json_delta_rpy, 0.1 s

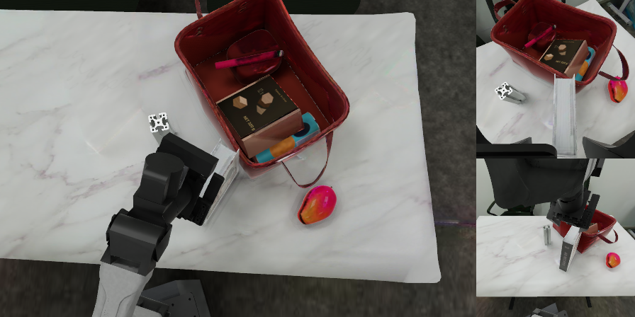R 213 -170 264, 44 -46 -77, -73 -68 -1, 72. Camera 29 -213 1207, 22 -7 -97, -30 -95 0

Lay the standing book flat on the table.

{"arm": {"position": {"x": 0.2, "y": -1.9, "z": -1.0}, "rotation": {"roll": -0.1, "pitch": 0.0, "yaw": -0.1}}}
